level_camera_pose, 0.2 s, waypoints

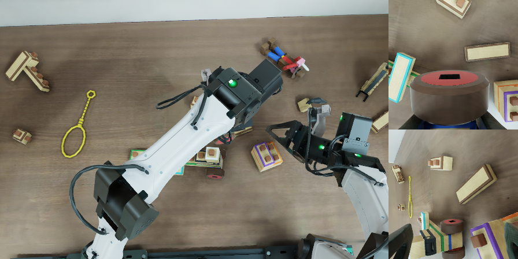R 214 777 274, -68 55 49, 57 81 -11, 74. L 59 698 279, -8 97 23, 96 1 27, 31. Camera 896, 0 94 35, 100 0 0
R554694318432555549557581489074 L515675320492597523596501527031

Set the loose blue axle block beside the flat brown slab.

R553694318432555549557581489075 L521679325492596526595499532000
